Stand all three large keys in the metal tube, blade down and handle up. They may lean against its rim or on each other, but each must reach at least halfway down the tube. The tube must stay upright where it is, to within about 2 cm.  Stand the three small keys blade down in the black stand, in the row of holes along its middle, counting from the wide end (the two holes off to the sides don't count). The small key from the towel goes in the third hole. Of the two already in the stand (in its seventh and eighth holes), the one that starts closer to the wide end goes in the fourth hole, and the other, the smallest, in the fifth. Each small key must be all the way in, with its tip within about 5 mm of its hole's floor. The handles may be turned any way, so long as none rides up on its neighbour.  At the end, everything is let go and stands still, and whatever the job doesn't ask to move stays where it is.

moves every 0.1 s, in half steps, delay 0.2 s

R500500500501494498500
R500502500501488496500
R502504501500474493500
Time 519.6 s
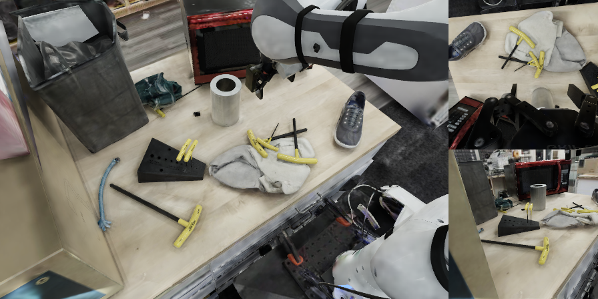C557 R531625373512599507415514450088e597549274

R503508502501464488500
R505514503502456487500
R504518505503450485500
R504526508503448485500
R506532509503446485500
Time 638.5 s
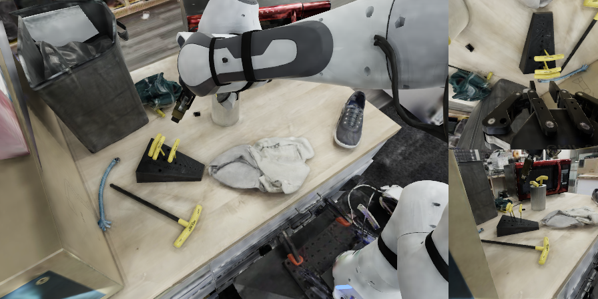C557 R467644368458591499475488404031e579550293

R475528431506512495500
R474532426506512495500
R478526438506510495500
R479530436507512497500
R478536433507512497500
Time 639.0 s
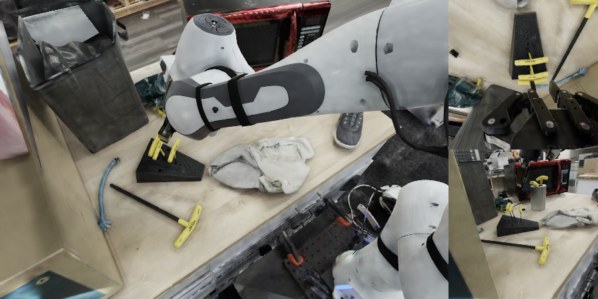C557 R461650355463593503470492405031e578550291

R479542426507514497500
R483534437507510497500
R487538435507510500500
R491542433508510503500
R494548425508512503500
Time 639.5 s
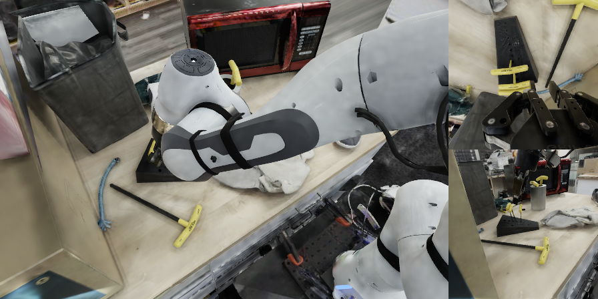C557 R456657343467594508465495407031e575551290

R497538434506510502500
R503540433505510503500
R508542433505510506500
R513550426506510509500
R514542434504508508500
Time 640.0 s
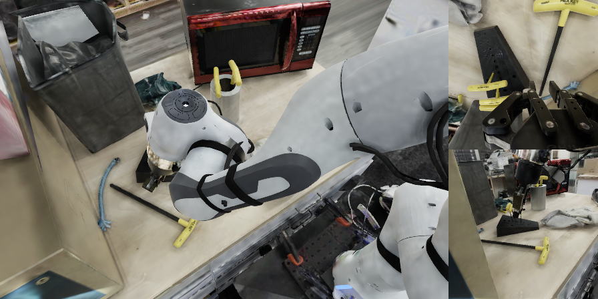C557 R455665333468594512460499408031e573551288

R513544443503506507500
R511540454503504507500
R508538461501504508500
R506536463501504508500
R504530466500504507500
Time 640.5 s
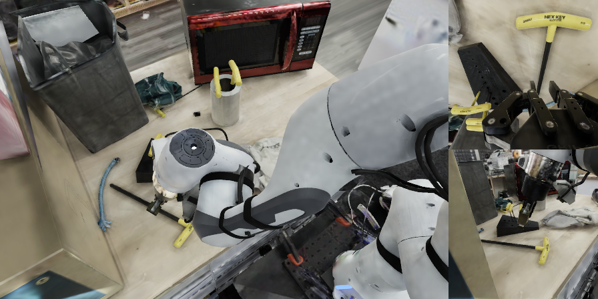C557 R457674323467593517456501410031e571552288

R504520473
R502514480
R500512486
R500514486
R500516486
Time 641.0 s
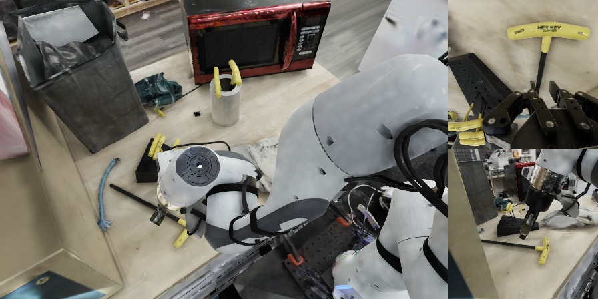C557 R458680320466592518455501411031e568553288

R499518484
R499514484
R499508484
R500502486
R499498487
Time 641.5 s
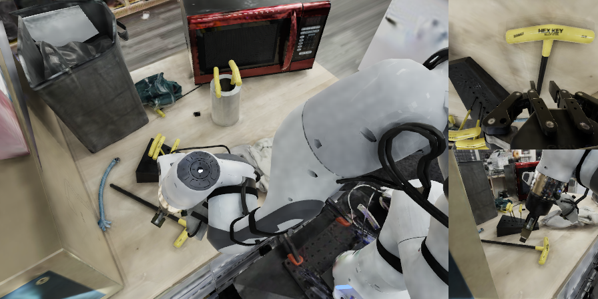C557 R458683320466592518455501411031e565554288

R499496487
R499494487
R502496487
R502498490
R503498495
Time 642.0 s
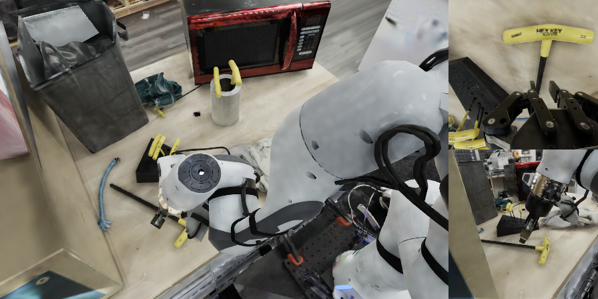C557 R458684319465592518455500411031e565554288

R504496498
R504496501
R502496501
R503496500
R503496500
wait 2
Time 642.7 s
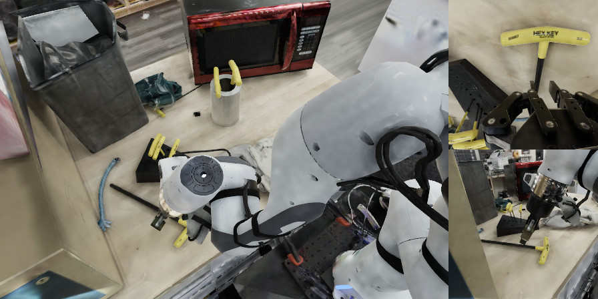C557 R458684318464592518454499411031e565554288

hold
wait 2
R498516503
R497526505
R495530507
R492536504
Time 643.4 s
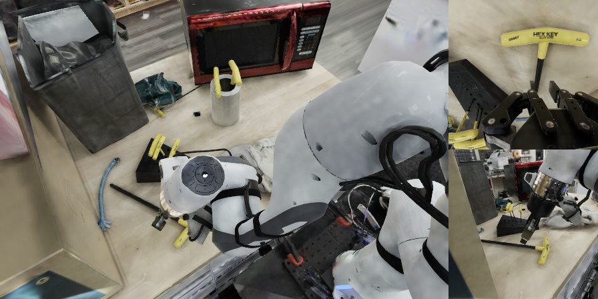C557 R458684318464592518455500411031e565554288

R490536503
R489536502
R487528501
R486526502
R483524503
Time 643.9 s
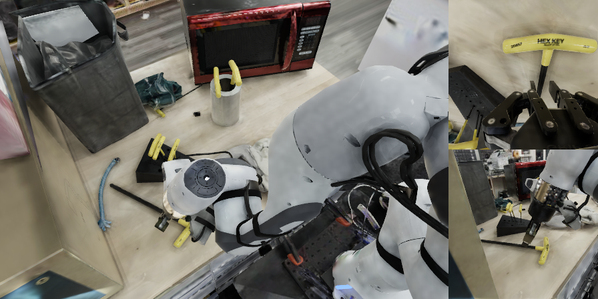C557 R459688319464592518455500411031e563555289

R483526503
R483524503
R483520503
R482516505
R482512505
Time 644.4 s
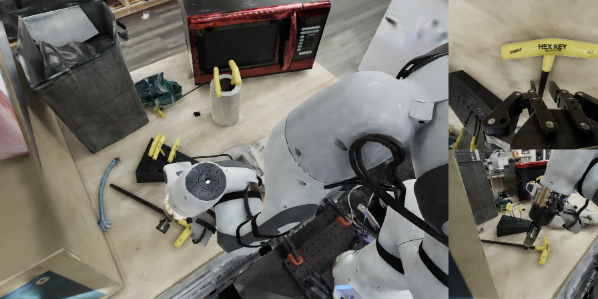C557 R460691319465592518455500411031e560556289

R482510505
R482508505502500501469
R488506504501500498469
R492504501501500498472
R497502500500500500482
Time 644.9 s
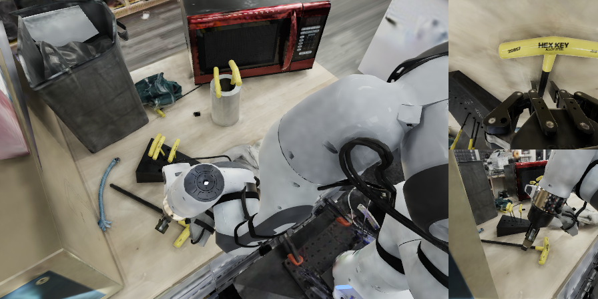C557 R458692319464592518455500411024e558557289

R500500500500500500488
R503500500500500500488
R503500500500500500488
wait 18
R503482500
R506462499
R510426510504494491490
R515390520509490484490
R520366538516482477490
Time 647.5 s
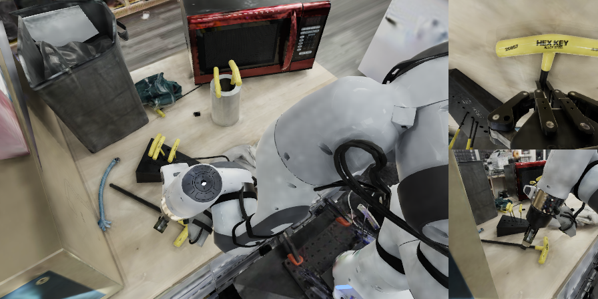C557 R457692319464592518455500411013e559557289

R524356553521476471490
R531358563523472465490
R533366567522470462490
R535372571519470459490
R537374573517470458490
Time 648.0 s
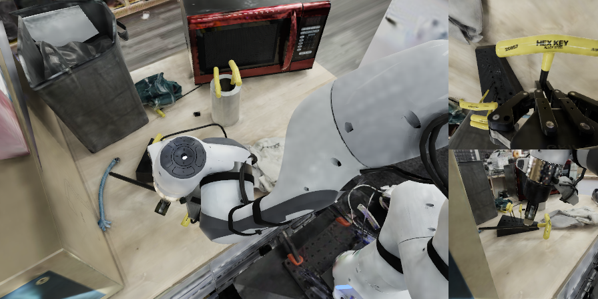C557 R463673327478594526466517408013e573551287

R540374579518470457490
R542372583517470455490
R544372587517470455490
R544370590518470454490
R548370592516470453490
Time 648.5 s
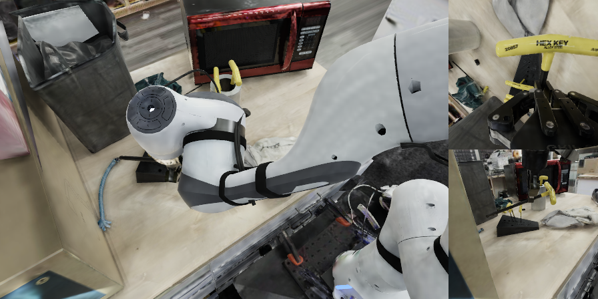C557 R471655340496594534486533407013e580550287

R548372592515470452490
R549372593513470453490
R551372595512472452490
R551374595512472452490
R551376595510474451490
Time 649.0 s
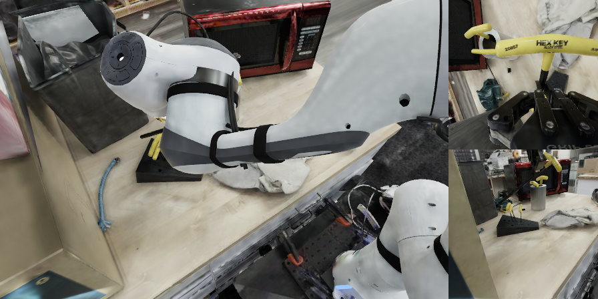C557 R483633360517587547515545412013e581549287

R548378595508474450490
R548382595508474450490
R546384594507474449490
R548386592507476449490
R547390589507476449490
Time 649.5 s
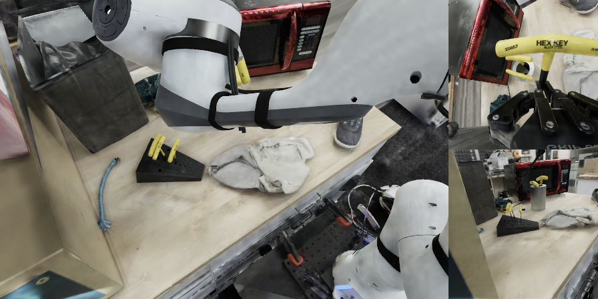C557 R495612378533574558542544421013e581550288

R545392588507476449490
R545398583505478447490
R544402580505478447490
R536420564504482449490
R526434550503484453490
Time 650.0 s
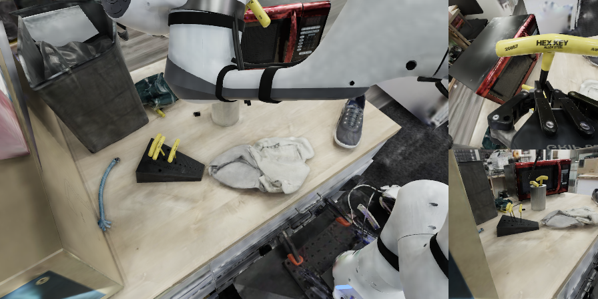C557 R505596394543559569563535431013e580550290

R514460529500490466490
R502482514499494477490
R499494504497498483490
R500500503496498488490
R502498501497498490490
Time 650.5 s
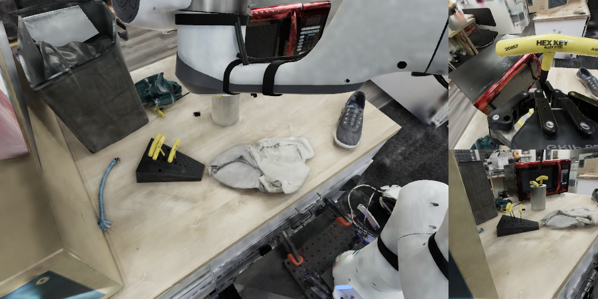C557 R510588403548545575576521439013e579550291

R503494500497500493490
R503488500497500493490
R503486500
R503486500
R503486500
